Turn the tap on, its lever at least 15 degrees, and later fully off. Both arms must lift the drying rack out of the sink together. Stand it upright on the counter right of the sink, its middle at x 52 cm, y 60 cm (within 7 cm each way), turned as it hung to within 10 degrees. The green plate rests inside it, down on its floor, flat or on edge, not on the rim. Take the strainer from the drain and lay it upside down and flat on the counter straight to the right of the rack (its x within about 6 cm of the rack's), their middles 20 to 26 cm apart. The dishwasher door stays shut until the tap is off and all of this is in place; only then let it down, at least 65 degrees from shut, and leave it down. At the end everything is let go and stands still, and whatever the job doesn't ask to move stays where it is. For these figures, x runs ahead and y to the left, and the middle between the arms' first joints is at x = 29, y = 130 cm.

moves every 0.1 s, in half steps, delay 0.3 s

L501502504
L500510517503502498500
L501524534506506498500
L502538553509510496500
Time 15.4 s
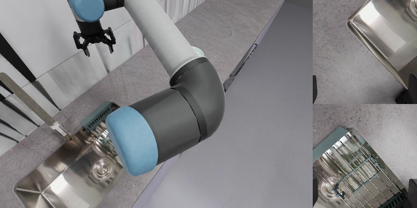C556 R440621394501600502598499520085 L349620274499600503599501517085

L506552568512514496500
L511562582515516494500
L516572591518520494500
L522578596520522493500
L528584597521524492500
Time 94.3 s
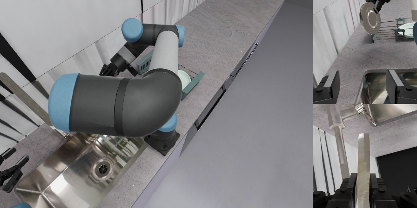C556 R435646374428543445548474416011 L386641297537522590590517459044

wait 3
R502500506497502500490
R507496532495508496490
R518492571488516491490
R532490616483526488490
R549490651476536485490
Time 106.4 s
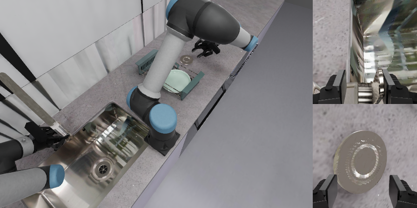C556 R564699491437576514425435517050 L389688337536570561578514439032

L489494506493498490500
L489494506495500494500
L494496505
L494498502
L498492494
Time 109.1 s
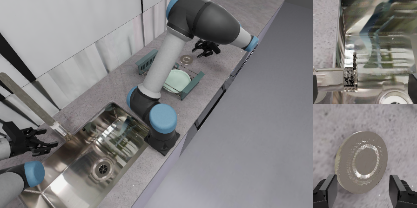C556 R566699489437576514426435518050 L386675326543571556579500439084

R630498267501528504500
R606498248502530503500
R576498245504530505500
R545498256504530505500
R518498284506526505500
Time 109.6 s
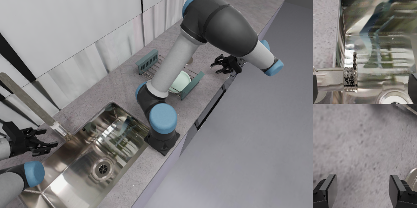C556 R595700443439574527433433532050 L386675326543571556579500439084

R497496322505522504500
R487496370504518502500
R487496420503512500500
R492496466
R497496492
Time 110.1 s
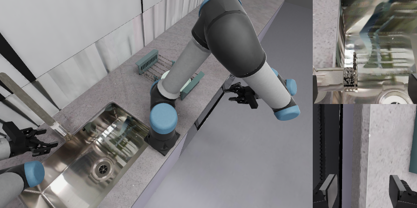C556 R600701400442571541443430542050 L386675326543571556579500439084

R498496501
hold
hold
hold
hold
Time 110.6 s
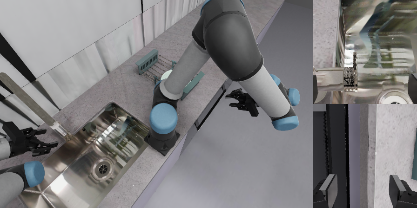C556 R599700392444570544444429543050 L386675326544571556579500439084

R498508501
R501528502499500498500
R504556502495500496500
R507584502494500495500
R504608502492498493500
R500624503492498493500
R492634503491500492500
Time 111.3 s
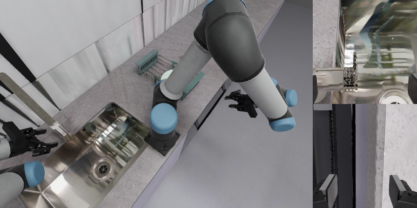C556 R600708393446573542442432545050 L386675326544571556579500439084

R486638505490500490500
R479638506492500489500
R472632506490500490500
R466622505491500492500
R465608504491500492500
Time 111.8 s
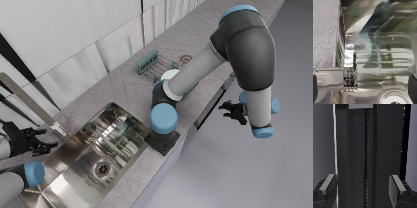C556 R599737394452580536436440549050 L386675326544571556579500439084

R464592502494500492500
R467574502494502492500
R471554502496502495500
R481534502
R488518501
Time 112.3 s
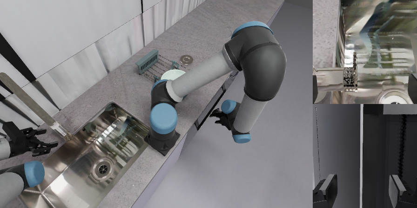C556 R592760394459586532432448552050 L386675326544571556579500439084

R494508499
R496504501
R497504500
R497504500
R497504500
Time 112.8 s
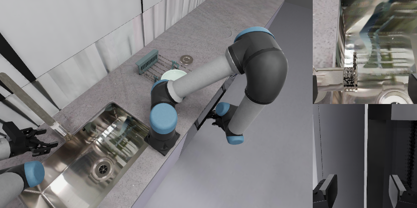C556 R590764395460586531432450553050 L386675326544571556579500439084

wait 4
R497510502
R492518506
R489524508499500498505
R487524510499500498505
R487526510500500500507
R486526508
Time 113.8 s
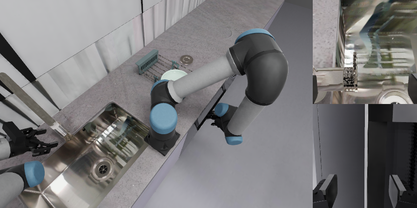C556 R589766395460586531432449553050 L386675326544571556579500439084

R487526510500500500505
R487524510
R489520508
R490516507
R492514506
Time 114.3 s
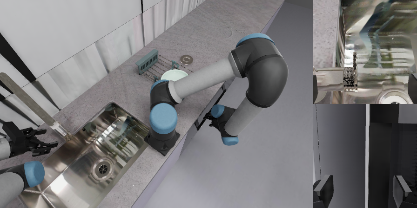C556 R586772397461587531432450553060 L386675326544571556579500439084

R492514506
R494514505
R495512506
R501510502
R509506496501500502500
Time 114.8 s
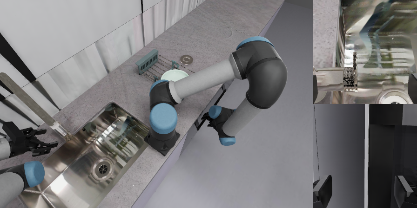C556 R584776398461587531432450553060 L386675326544571556579500439084

R514504492502500503500
R514504492
R514504492502500503500
R514504489
R514502489504500505500
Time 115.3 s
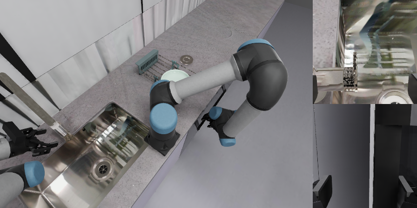C556 R585777398459586532432448553060 L386675326544571556579500439084

R514502489
R516504491504500505500
R516504491
R514504489504500502500
R514502489504500502500
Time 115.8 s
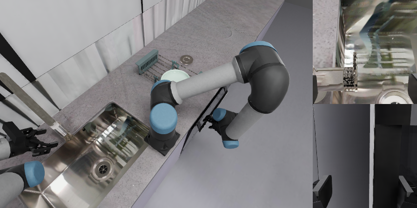C556 R588778395457584533434445552060 L386675326544571556579500439084

R514504489504500505500
R516504491
R513500490502500503500
R511494492
R508488494
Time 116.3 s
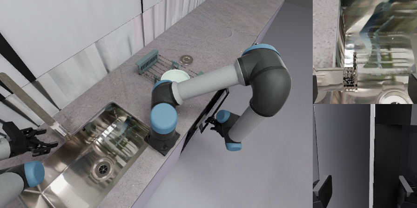C556 R591779394455582535435443550060 L386675326544571556579500439084

R508484497
R506482498
R506480498
R504480499
R503478498
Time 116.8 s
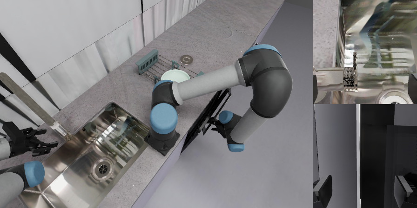C556 R592777392454581536436441550060 L386675326544571556579500439084

R503480498
R503478498
R504480499
R502478499501500502500
R502480499
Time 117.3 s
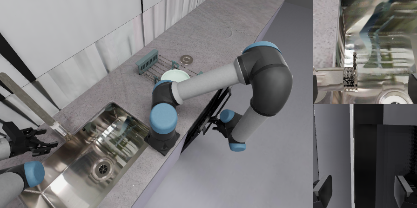C556 R593774392454581536436441550060 L386675326544571556579500439084

R502478499
R504478499
R504478499
R504480499
R502480499
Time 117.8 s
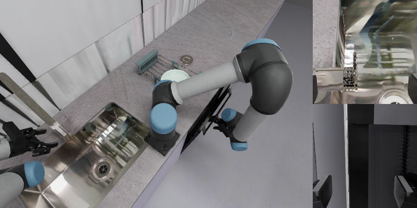C556 R593770391453581536437441550060 L386675326544571556579500439084

R502478499
R502478499
R503478500
R503478500
R502478499
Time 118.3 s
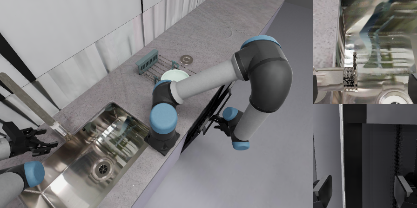C556 R594766391453581536437441550060 L386675326544571556579500439084

R502478499
R502480499
R502478499
R502478499
R502478499
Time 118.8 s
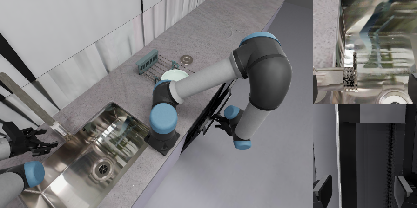C556 R594763391453581536437441550060 L386675326544571556579500439084

R502480499
R502480499
R500484500
R500490500
R500494500
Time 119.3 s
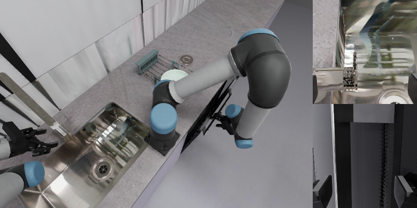C556 R595759390453581536437441550060 L386675326544571556579500439084

R500496500
R501496502
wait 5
R506498501509486496500
R511498504517474490500
R516498505522466486500
R516500505522466486500
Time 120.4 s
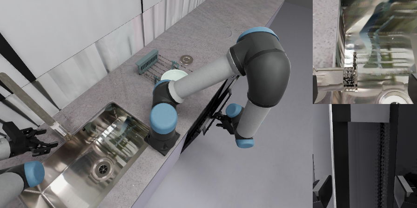C556 R595758390453580536436441549060 L386675326544571556579500439084

R516500505522464486500
R515502506525464486500
R514502505525464486500
R512502506525464486500
R511500504522464486500
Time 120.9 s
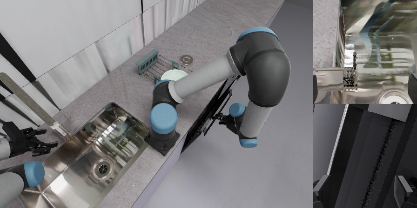C556 R598757392452579537419443517060 L386675326544571556579500439084

R509502506522466486500
R509502506524466485500
R509502506524466485500
R508500504524464485500
R505498504522464486500
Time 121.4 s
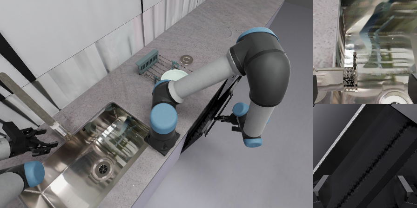C556 R601756393451578539413452486060 L386675326544571556579500439084

R505498504521464484500
R505498504520466483500
R505496504520464480500
R505494504520464480500
R504494502519464478500
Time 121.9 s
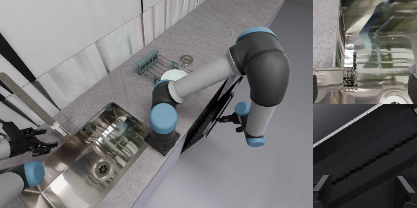C556 R603755394450577539417470452060 L386675326544571556579500439084

R503494500517464480500
R502492499513466478500
R502492499509468476500
R506492495497478472500
R508492494490486473500
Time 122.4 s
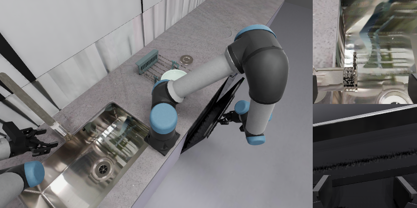C556 R605753395453580537431492428060 L386675326544571556579500439084

R508490491481496474500
R508490491481498474500
R508488491479500476500
R508488491479500476500
R508486491482500479500
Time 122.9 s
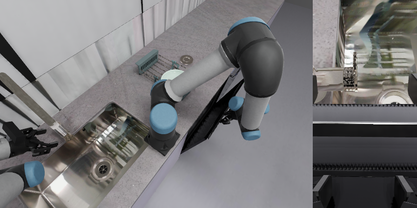C556 R607751393467591525439500421060 L386675326544571556579500439084

R510484493486500481500
R508484494490500487500
R506484495494500492500
R505484496
R505482496498500497500
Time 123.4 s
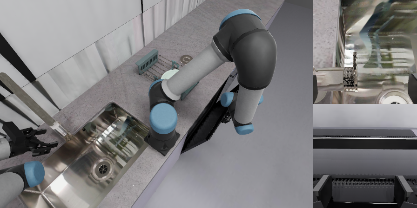C556 R609748391483598513439500421060 L386675326544571556579500439084

R505482496
R505484496498500497500
R505484496
R505482496498500497500
R506476495498500497516
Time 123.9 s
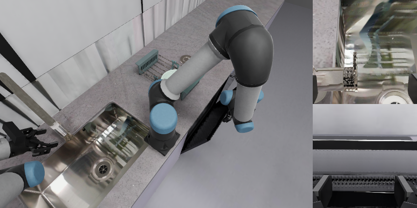C556 R610744390485598511439500421060 L386675326544571556579500439084

R506472495498500497516
R505470494499500498525
R505472494500500500512
R504482495498500501509
R503494498
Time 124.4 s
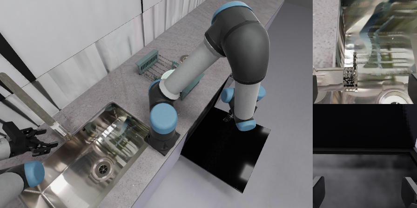C556 R611738390487599510439500421076 L386675326544571556579500439084

R503500498
R506500498
R503500498
R503500498
hold
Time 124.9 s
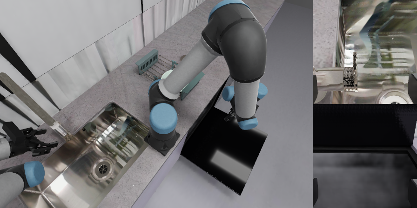C556 R611736390486598510439499421085 L386675326544571556579500439084

hold
hold
hold
hold
hold
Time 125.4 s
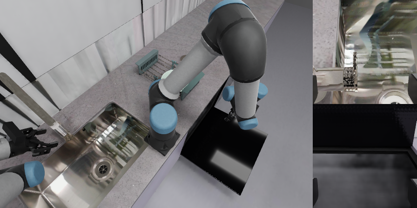C556 R611736389486599510439499421085 L386675326544571556579500439084

hold
hold
hold
hold
hold
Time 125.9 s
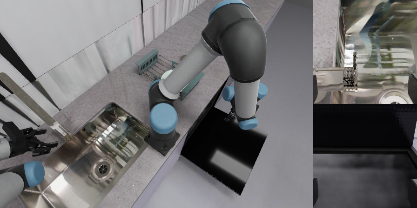C556 R611736389486599510439499421085 L386675326544571556579500439084

done
